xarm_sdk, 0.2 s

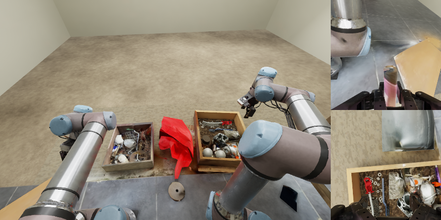R 595 -427 234, 0 1 -100, -99 13 0, 82. L 191 542 239, -60 25 -76, 14 97 21, 27. Camera -47 60 922, 69 4 -72, 4 -100 -2
right.set_servo_cartesian([595.2, -427.2, 233.7, -179.8, 0.4, -97.7])
right.set_gripper_position(791)
left.set_servo_cartesian([190.9, 541.6, 238.6, 164.7, -38.3, -178.8])
left.set_gripper_position(261)

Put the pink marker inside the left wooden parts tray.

right.set_servo_cartesian([595.2, -427.2, 233.6, -179.8, 0.4, -97.7])
right.set_gripper_position(795)
left.set_servo_cartesian([281.3, 496.8, 186.1, 160.9, -20.3, -177.8])
left.set_gripper_position(0)
